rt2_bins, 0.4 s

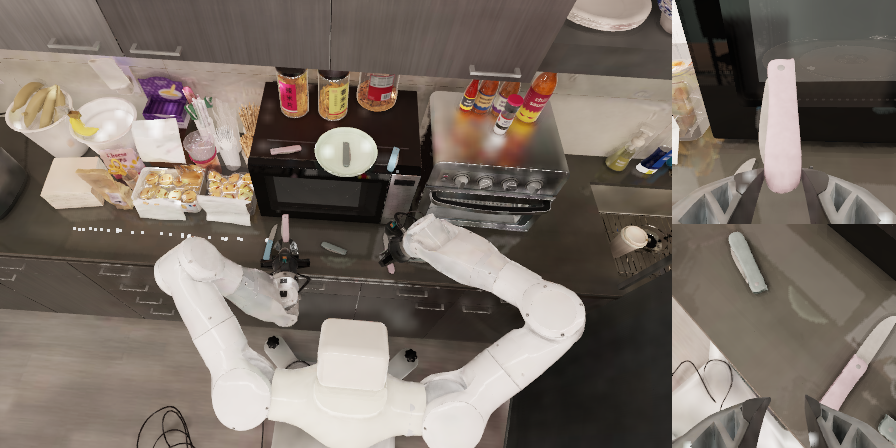R 446 -92 132, 23 32 -92, 73 -68 -6, 19. L 477 222 91, 93 17 -33, 16 -99 -7, 20. Camera -84 34 1216, 50 3 -87, 10 -100 2

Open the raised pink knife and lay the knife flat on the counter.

0 126 141 154 128 127 155 193 118 116 146 168 101 92 255
